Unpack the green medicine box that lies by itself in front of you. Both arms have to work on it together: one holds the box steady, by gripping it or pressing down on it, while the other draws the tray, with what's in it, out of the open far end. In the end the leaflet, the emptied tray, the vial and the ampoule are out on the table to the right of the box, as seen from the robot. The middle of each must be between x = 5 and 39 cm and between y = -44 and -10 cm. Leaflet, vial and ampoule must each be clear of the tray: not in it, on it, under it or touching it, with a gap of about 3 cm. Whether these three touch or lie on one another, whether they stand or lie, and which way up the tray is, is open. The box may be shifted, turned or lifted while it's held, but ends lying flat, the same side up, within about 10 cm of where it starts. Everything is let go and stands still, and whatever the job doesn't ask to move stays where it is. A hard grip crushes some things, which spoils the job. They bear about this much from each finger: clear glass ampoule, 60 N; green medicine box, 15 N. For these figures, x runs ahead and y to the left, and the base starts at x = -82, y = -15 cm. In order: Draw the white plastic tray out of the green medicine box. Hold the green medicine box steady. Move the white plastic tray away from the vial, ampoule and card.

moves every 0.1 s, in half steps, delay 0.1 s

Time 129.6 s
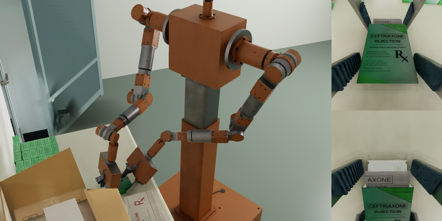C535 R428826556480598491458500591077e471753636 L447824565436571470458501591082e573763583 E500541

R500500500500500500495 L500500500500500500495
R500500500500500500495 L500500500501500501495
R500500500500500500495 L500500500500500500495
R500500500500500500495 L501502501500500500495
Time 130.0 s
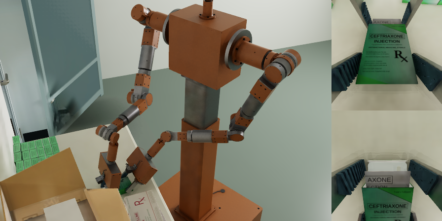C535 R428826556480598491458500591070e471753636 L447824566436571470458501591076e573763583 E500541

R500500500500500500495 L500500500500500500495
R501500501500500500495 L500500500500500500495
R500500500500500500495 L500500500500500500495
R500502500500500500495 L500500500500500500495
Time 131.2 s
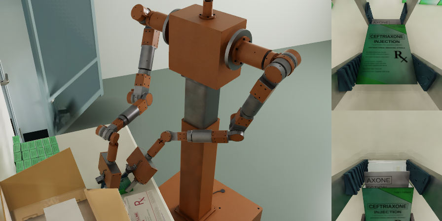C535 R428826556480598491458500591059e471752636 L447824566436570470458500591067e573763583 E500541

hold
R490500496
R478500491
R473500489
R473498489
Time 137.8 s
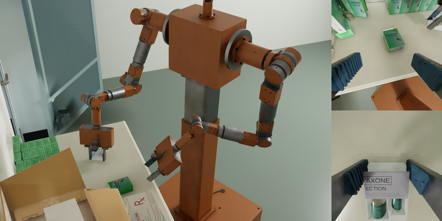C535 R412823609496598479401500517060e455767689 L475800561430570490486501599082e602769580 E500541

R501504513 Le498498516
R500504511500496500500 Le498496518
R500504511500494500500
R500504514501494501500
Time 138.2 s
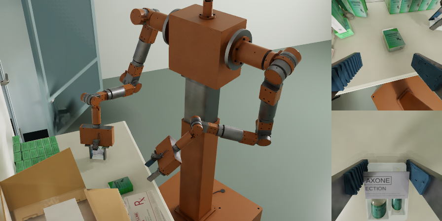C535 R412823612497598479401500513060e454767692 L475800561430571490486501599082e602768581 E500541

R500504514500494500500
R500504511
R498504510500496500500
R500502508
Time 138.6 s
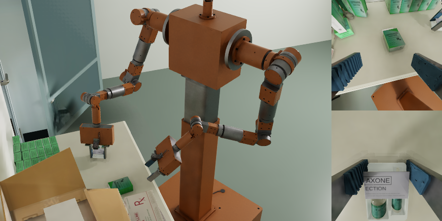C535 R412824614498598479400500509060e454767695 L475800561430571490486501599082e602768582 E500541

R500502508501496501500 Le498498516
R501504510 Le498496516
R500502506
R500504506
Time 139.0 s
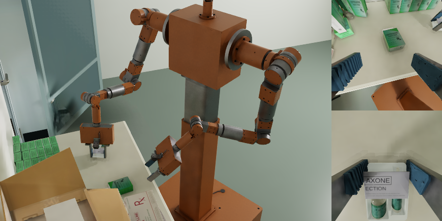C535 R412825616498598480400500507060e454767697 L475800561430571490486501599082e602768583 E500541

R500506506
R500506506
R500506506
R500506506
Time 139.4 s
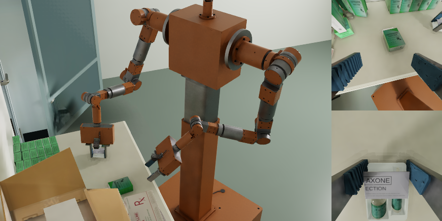C535 R412826617498598479400499507060e454767698 L475800561430571490486501599082e602768583 E500541

R500508506
R501506504
R500502503
hold
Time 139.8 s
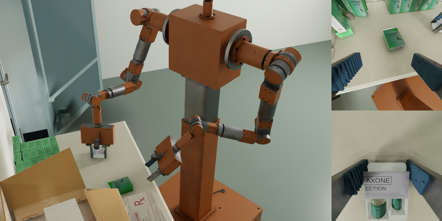C535 R412827618498598479400499507060e455767698 L475800561430571490486501599082e602768583 E500541

hold
hold
R500500500500498500518
R501502501500498500518
R500500500500500500511
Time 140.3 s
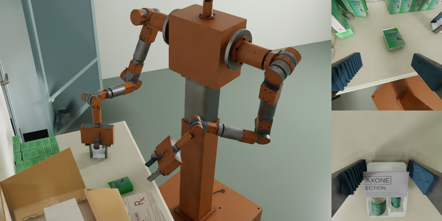C535 R412827618498598479400499506072e455767699 L475800561430571490486501599082e602768583 E500541

hold
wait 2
R501500510486500500500
R502498520470500501500
R502500534469502502500
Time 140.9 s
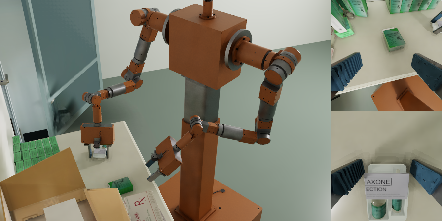C535 R412826618498596471400500506077e457766703 L476800561430571489486501599082e602768584 E500541

R503498533469502502500
R503500530469500502500
R503500533472500502500
R503500533472502502500
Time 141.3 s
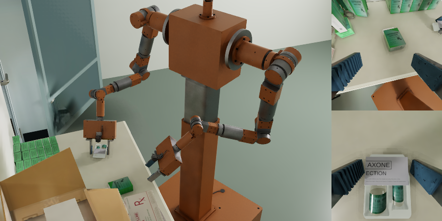C535 R413825622497585448400500506077e466763720 L476800561430571489486501599082e602768584 E500541

R503500530469502502500
R504504521483500500500
R502504520487500498500
R501498516479500501500
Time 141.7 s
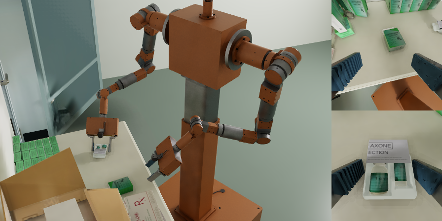C535 R413825627496574433400500506077e473760731 L476800561430571489486501599082e602768584 E500541

R502500520482502501500
R504502513492502500500
R501500507492500500500
R501498507489500503500
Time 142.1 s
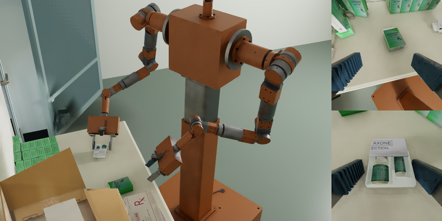C535 R414825630495566425400500507077e477758734 L476800561430571489486501599082e602768584 E500541

R500502511490500501500
R503502511489500500500
R501498510487500501500
R503500506492500500500
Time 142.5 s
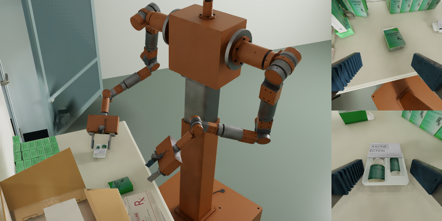C535 R413824631494559419400499507077e479758734 L476800561430571489486501599082e602768584 E500541

hold
hold
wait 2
R500500500500500500495
R500500500500500500495
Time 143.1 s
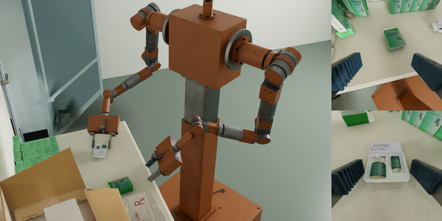C535 R413824632494557418400499507076e480758733 L476800561430571489486501599082e602768584 E500541

R500500500500500500490
R500500500500500500490
R500500500500500500490
R500500500500500500490
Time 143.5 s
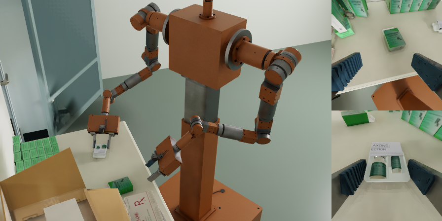C535 R413824632494557418400500507064e480758733 L476800561430571489486501599082e602768584 E500541

R500500500500500500490
R500500500500500500490
R500500500500500500491
R500500500500500500495
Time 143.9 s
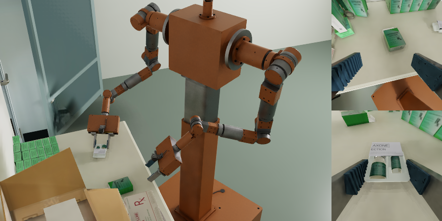C535 R413824632494557418400500507059e480758733 L476800561430571489486501599082e602768584 E500541

R500500500500500500495
R500500500500500500495
R500500500500500500505
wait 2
R496490501514494500500
R493480501528486498500
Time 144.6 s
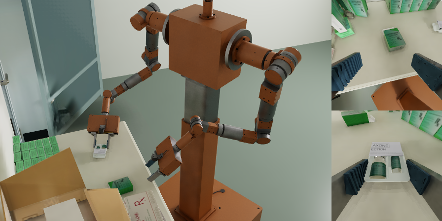C535 R413824632495559419400500506059e478758734 L476800561430571489486501599082e602768584 E500541

R489476500534484501500
R484476498532484502500
R487478495531484504500
R485480493531484504500
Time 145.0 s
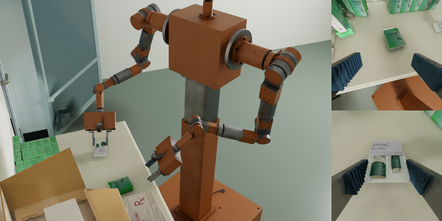C535 R412820633504577436400500495059e464756736 L476800561430571489486501599082e602768584 E500541

R488480490531484504500
R486480488531484506500
R488482487529484508500
R488482484529484508500
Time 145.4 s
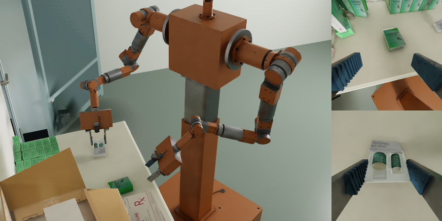C535 R410817632508590458402500483059e448757728 L476800561430571489486501599082e602768584 E500541

R489484483529484508500
R491484481531484509500
R495484480531484509500
R495486477528484509500
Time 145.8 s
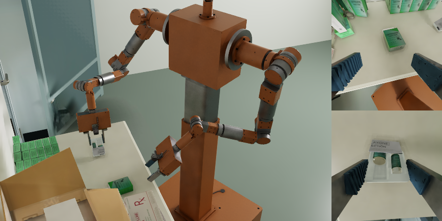C535 R409814630506598482404500470059e436758714 L476800561430571489486501599082e602768584 E500541

R495488477528486512500
R498490477529486514500
R501492477528484512500
R501492477528484512500
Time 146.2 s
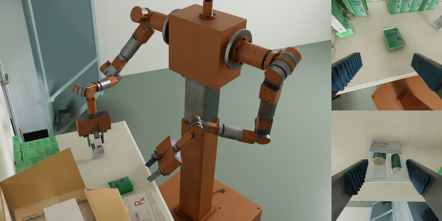C535 R408813627498600504408500460059e428758697 L476800561430571489486501599082e602768584 E500541

R502494479528484515500
R505496476526482516500
R506498478526484516500
R508498479528484518500
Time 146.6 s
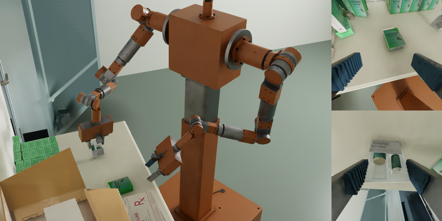C535 R409812623485596525414499450059e426757681 L476800561430571490486501599082e602768584 E500541

R509498480528484518500
R510500479526484516500
R510502479526484519500
R512502481525484520500
